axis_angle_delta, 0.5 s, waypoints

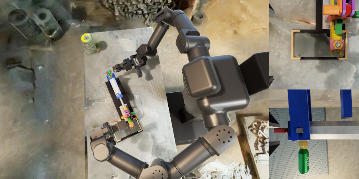R 440 -310 146, 95 29 6, -4 -7 100, 24. L 498 138 179, -10 -2 -99, -28 96 1, 98. Camera 364 209 1220, -4 -31 -95, -99 12 0

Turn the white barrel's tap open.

right position: -3.6 -1.0 1.2; rotation: -0.04 0.99 0.14 0.7; gripper: 2.4
left position: 0.0 0.0 0.0; rotation: -0.49 0.46 0.74 0.1; gripper: 9.9
